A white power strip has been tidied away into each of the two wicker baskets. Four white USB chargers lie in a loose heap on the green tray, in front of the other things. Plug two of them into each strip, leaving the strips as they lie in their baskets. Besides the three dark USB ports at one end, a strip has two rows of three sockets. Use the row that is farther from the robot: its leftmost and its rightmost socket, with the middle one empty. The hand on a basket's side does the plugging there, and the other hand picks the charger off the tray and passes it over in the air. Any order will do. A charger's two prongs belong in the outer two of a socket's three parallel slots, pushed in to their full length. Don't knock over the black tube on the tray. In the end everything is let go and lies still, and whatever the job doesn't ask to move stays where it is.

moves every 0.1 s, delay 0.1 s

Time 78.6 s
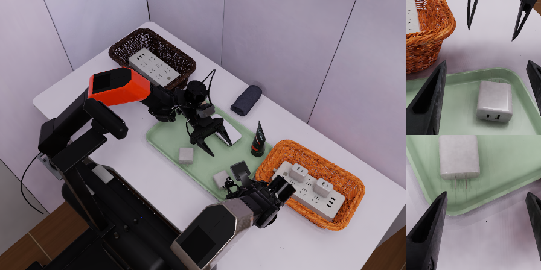C557 R528758378477562575592489537063 L517746401558507419419497442064

R494516502502498506500 L491483506496500496500
R493515502504498506500 L489481506495500497500
R492518501502498506500 L489482508496499496500
R495514500501499505500 L492486505497500497500
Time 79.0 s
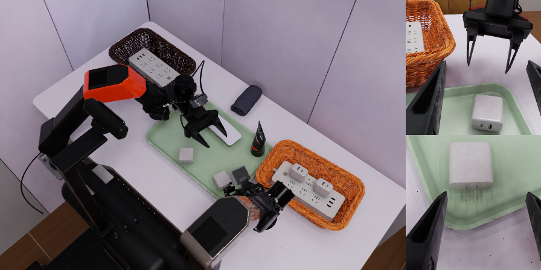C557 R526763380469556577591495540063 L513738403559498419419497441064

R495511500501499504500 L492490503498500498500
R495510499500499503500 L492492503498500498500
R495509499500499503500 L493492503498500498500
R496507499 L495493503
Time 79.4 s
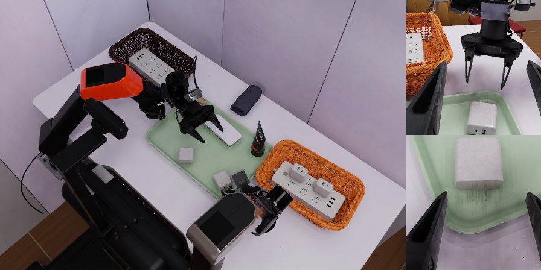C557 R524766380466553578591498542063 L510733404559493420419497441064

R496507499500500502500 L495494503499500499500
R496506500501500503500 L495493503498500499500
R496506499 L495494503498500498500
R497506499500499502500 L495496502
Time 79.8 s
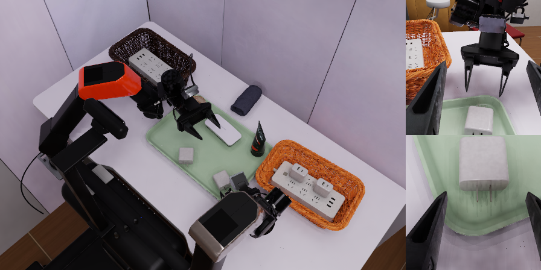C557 R523768380464550579591499542063 L508730405559490420419497441064

R498504499 L497499502
R499503500 L499499502
R499502500
R499502500
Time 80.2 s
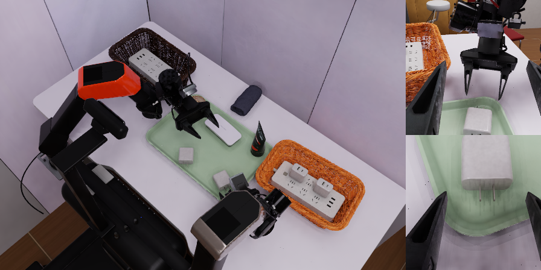C557 R523769380463550579590499543063 L508730405559490420419497441064

R499502500
hold
hold
hold
